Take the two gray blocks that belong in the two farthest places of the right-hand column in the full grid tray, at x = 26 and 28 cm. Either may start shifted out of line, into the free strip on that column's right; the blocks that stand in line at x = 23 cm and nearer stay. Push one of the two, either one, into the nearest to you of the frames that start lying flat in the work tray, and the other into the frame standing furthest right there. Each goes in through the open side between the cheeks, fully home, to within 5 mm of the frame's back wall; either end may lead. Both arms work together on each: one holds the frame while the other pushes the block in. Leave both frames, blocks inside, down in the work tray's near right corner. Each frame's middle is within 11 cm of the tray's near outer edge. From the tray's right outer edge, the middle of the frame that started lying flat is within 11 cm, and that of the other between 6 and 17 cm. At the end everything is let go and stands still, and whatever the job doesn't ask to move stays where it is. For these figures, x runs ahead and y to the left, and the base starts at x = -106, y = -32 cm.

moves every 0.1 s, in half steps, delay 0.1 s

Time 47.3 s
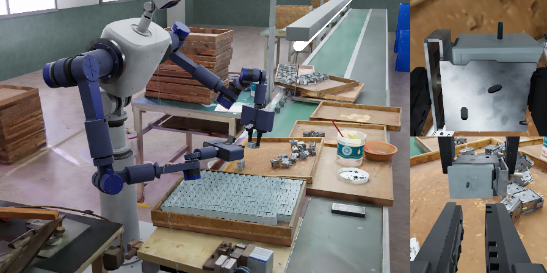C520 R536673707571515569570500428015e412664608 L549675721490599489430501572038e534636807 E500558

R489484382500500500521 L458548502504476490490
R494484390 L447562502505468485490
R497488417 L439570503507464484490
R499492440 L437572504507462484490
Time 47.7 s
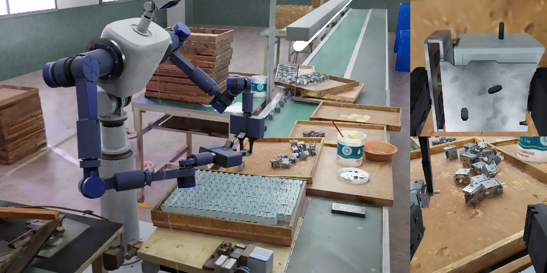C520 R533670684571515569569500428042e405662593 L541686722501600491417506555038e527643809 E500558

R499496470 L456564503504476488490
R501500491 L475556502501488493490
L489552500501494497490
L499550498
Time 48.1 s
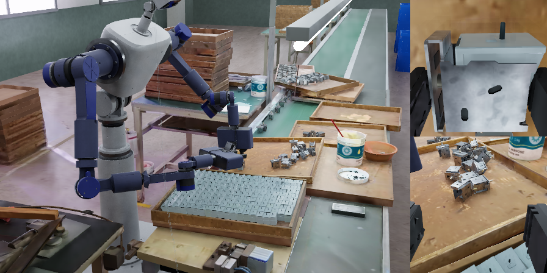C520 R533669678571515568569500428042e403661589 L533699722510599494409511541038e519651809 E500558

L502536499
L503522501
L503514501
L500510500
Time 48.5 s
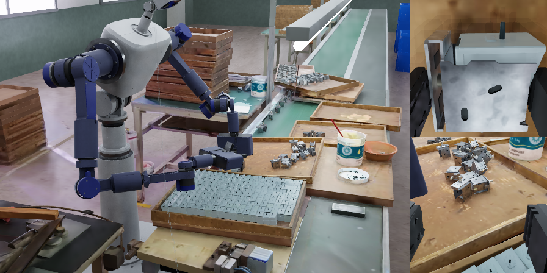C520 R533669678571515569569500428042e403661589 L533705721510599494409511540038e517652810 E500558

L500504500
hold
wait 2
L500500500500500500514
L500500500500500500513
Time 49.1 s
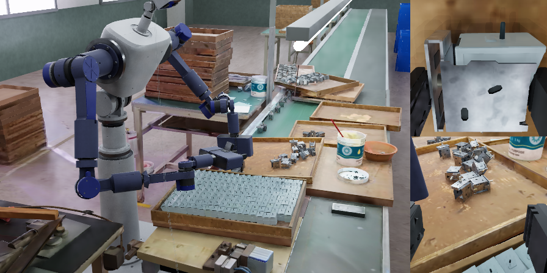C520 R533669678571515569569500428042e403661589 L533706721510599495409511540040e517652810 E500558

L500500500500500500510
hold
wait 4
L500488500
L498472501
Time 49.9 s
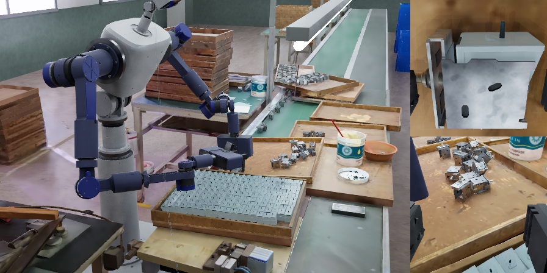C520 R533669678571515569569500428042e403661589 L533706722510599495409511540051e517652810 E500558

L494454502
L494442502
L493436499
L492432497
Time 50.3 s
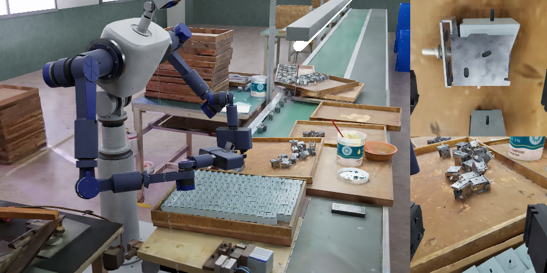C520 R533669678571515569569500428042e403661589 L532696722510599495409511541051e519650808 E500558

L490430491
L488430486
L490444487
L492458490
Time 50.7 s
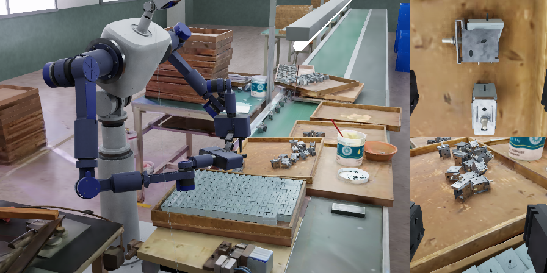C520 R533669678571515569569500428042e403661589 L530682721510599495409511541051e522648803 E500558

L496478495
L499494496
hold
hold
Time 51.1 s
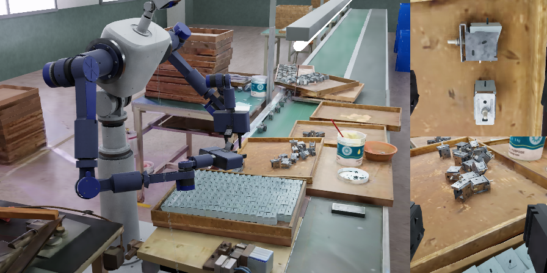C520 R533669678571515569569500428042e403661589 L529678720510599495409511541051e523647800 E500558

hold
hold
hold
hold
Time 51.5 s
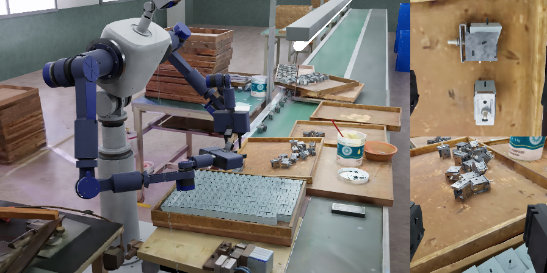C520 R533669678571515569569500428042e403661589 L529678720510599495409511541051e523647800 E500558

hold
hold
hold
hold
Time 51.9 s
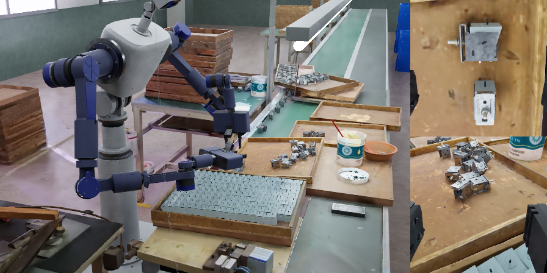C520 R533669678571515569569500428042e403661589 L529678720510599495409511541051e523647800 E500558

hold
hold
hold
hold
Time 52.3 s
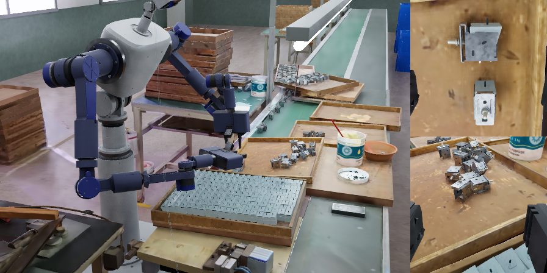C520 R533669678571515569569500428042e403661589 L529678720510599495409511541051e523647800 E500558

done
